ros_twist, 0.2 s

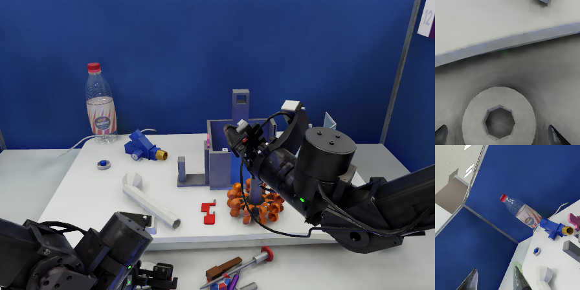R 298 -31 208, 85 51 12, 38 -43 -82, 26. L 217 139 -24, 68 -16 -71, -24 -97 -1, 78. Camera -209 29 465, 88 -6 -48, -7 -100 0

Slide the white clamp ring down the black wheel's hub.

right_twist: {linear: {x: 0.000, y: 0.000, z: 0.000}, angular: {x: 0.00, y: 0.00, z: 0.00}}
right_gripper: {position: 0.026}
left_twist: {linear: {x: 0.019, y: -0.006, z: -0.021}, angular: {x: 0.00, y: 0.00, z: 0.00}}
left_gripper: {position: 0.078}
